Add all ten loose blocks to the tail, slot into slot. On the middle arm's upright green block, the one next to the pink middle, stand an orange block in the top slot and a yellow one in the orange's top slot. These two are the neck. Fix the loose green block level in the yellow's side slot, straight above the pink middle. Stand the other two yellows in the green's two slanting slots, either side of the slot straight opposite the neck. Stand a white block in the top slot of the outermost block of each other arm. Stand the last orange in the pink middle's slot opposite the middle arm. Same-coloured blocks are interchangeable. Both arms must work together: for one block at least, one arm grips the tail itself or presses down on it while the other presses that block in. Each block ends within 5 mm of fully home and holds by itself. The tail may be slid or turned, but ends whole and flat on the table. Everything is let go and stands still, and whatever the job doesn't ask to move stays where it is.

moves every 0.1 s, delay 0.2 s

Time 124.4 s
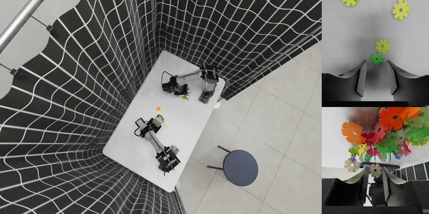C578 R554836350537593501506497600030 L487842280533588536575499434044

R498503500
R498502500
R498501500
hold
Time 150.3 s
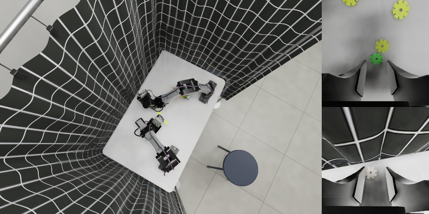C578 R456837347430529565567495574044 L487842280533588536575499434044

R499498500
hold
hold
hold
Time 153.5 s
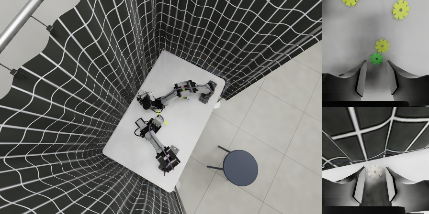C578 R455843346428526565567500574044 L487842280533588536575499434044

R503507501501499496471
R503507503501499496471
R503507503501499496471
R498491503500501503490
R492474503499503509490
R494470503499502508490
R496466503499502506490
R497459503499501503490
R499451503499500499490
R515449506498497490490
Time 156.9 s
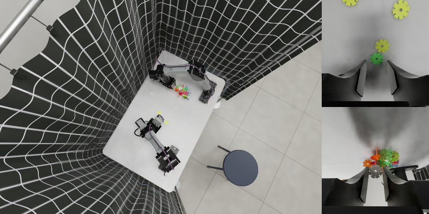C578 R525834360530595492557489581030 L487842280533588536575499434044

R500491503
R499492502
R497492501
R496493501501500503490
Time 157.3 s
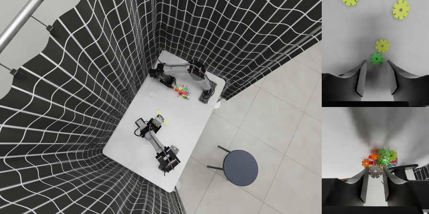C578 R526834361531595491558488581030 L487842280533588536575499434044

R496494501501500503490
R496495501
R497497501
R498499500
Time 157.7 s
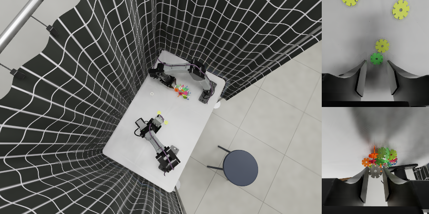C578 R526832361530595491558489581030 L487842280533588536575499434044

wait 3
R500504500
R499507501501501500490
R499509501
R499512501
R500515501
R500516501
R499515501
R498514501
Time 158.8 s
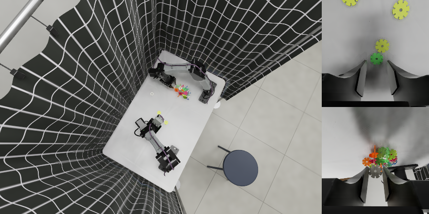C578 R526832361530595491558489581030 L487842280533588536575499434044

R497513501
R498513501
R498512501
R498511501
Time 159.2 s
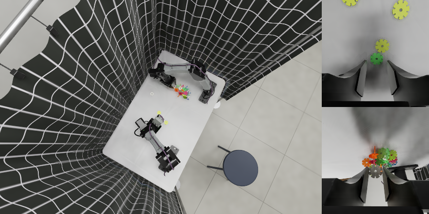C578 R525833361529595491558490581030 L487842280533588536575499434044

R498508501
R499506500
R500504500
R501503500
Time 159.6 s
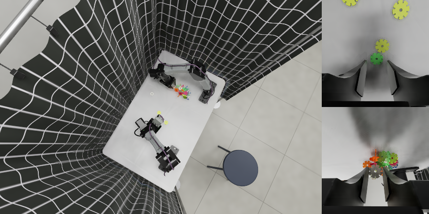C578 R525835361527596492559490580030 L487842280533588536575499434044

R502503500
R502503500
R502502500
hold
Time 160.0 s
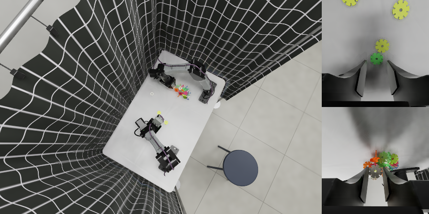C578 R525835361528596492559490580030 L487842280533588536575499434044

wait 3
R501501501
hold
R501503502
R500504502
R500505502
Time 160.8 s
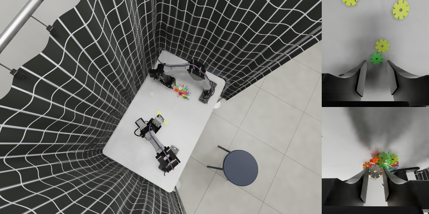C578 R525836361529595491559489580030 L487842280533588536575499434044

R499505501
R498503501
R498502501
R498501501
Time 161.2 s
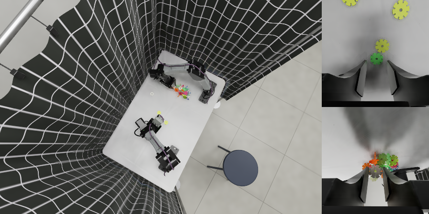C578 R526837361529595491559489580030 L487842280533588536575499434044

R498500501
R498500501
R498500501
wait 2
R499501501
R499503501
R499503501
R500502501
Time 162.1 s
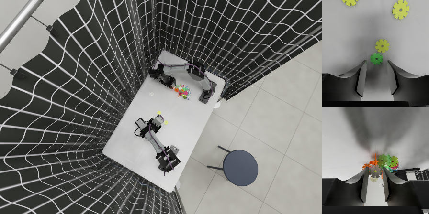C578 R525838361529595491559489580030 L487842280533588536575499434044

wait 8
R501501501
R501502501
R501503501501500499490
R500504501
R498507503502499500490
R496511505503499501490
R493518508505499502490
R489525512506499503490
R487529514507499504490
R485533516508499505490
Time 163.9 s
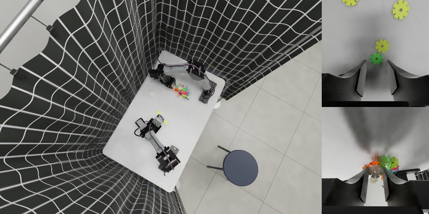C578 R525838362529595491559489580030 L487842280533588536575499434044

R485531515508498505490
R485529515508498505490
R490520510506499503490
R495510505503499501490
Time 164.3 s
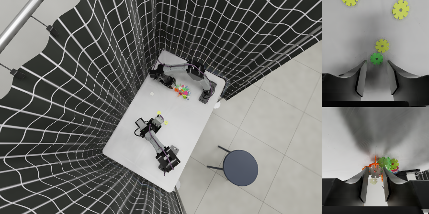C578 R525839362529595491559489580030 L487842280533588536575499434044

R498503502502500500490
R501496499500500499490
R500497500
R500497500
R500497500
R500497500
R500497500
R500497500
R500497500
R500497500
R499495500
R499494499
R499494500501500500515
R499494500501500500515
R499494500501500500514
R499494499
R499494499
R499494499
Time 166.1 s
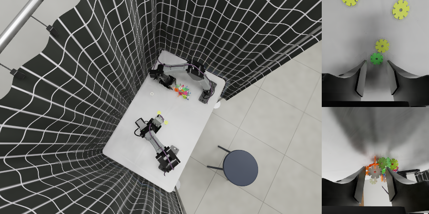C578 R525839362529595492559489580044 L487842280533588536575499434044

R499494499
R499489499500500499500
R500485499
R499479500
R500476500
R497474500500498500500
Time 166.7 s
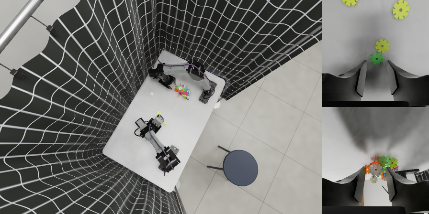C578 R523836363527596492559489580044 L487842280533588536575499434044

R496475500502496503500
R492480490504490510500
R487482480507485518500
R478481466509479529500
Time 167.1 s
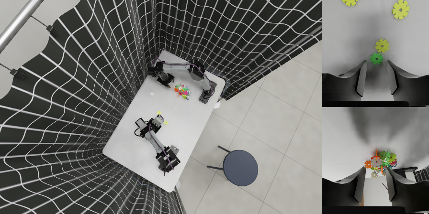C578 R520831363525597495559489580044 L487842280533588536575499434044

R470482459510476537500
R463487457510475541500
R458492458510476544500
R455494459509477546500
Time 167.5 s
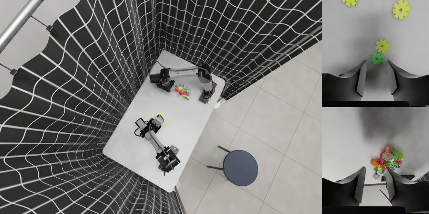C578 R518825350499600506539495592044 L487842280533588536575499434044

R451492458507478548500
R447486456505479552500
R444481452503479554500
R444478449500480556500
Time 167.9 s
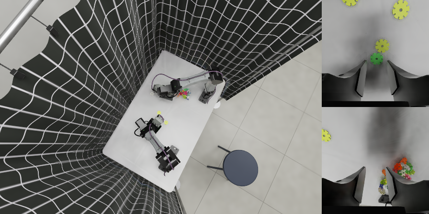C578 R513828337464593508515497599044 L487842280533588536575499434044

R443474447497481557500
R447474449494484555500
R451470451492486553500
R456471457490489547500
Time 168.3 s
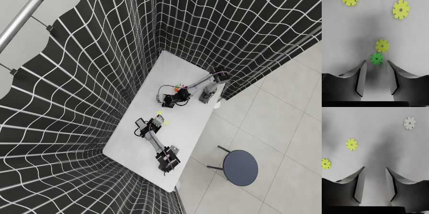C578 R506833323431573498493497600044 L487842280533588536575499434044

R462479461490491541500
R472488472492494530500
R480492480493496523500
R483481486493498519500
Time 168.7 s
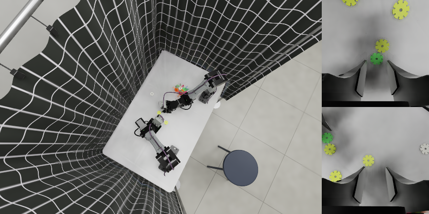C578 R500838313415552487483497599044 L487842280533588536575499434044

R486477489494499516500
R489476491495499514500
R492479492495499512500
R493481493496499511500
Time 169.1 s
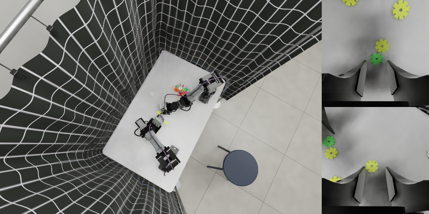C578 R497838312412545486483498598044 L487842280533588536575499434044

R494483493496499510500
R494484494496499509500
R494485495496499507500
R494487496497500506500
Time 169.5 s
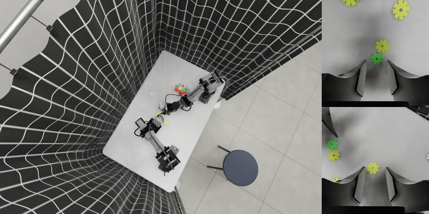C578 R497836311410542484482498598044 L487842280533588536575499434044

R495490497497500505500
R497492498498500503500
R499496499
hold
